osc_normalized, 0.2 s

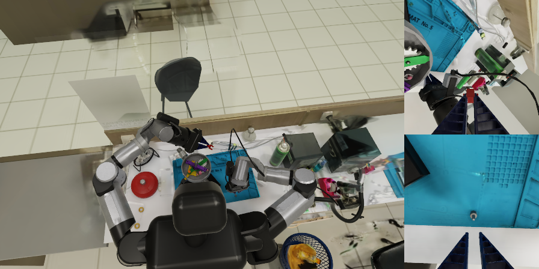R 258 -234 72, 0 0 -100, 12 -99 0, 16. L 441 -92 317, 5 -69 -73, 65 -53 55, 11. Camera -83 -35 1323, 50 -3 -86, -11 -99 -2

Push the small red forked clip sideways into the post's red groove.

[0.000, 0.000, 0.000, 0.000, 0.000, 0.000, 0.68, -0.048, 0.176, 0.000, 0.202, 0.103, 0.037, 1.00]
